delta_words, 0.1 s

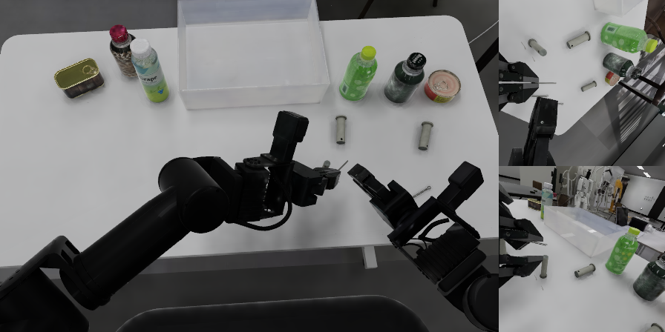R 212 718 271, -42 49 77, 54 81 -22, 22. L 161 731 274, 77 55 32, 61 -51 -61, 2. Camera 846, 0 93 38, 100 0 0

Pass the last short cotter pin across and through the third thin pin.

R down 10 away 7 tipaway 4 ccw 12 tipright 8 L left 6 down 3 near 1 tipaway 3 ccw 1 tipleft 3 close 2
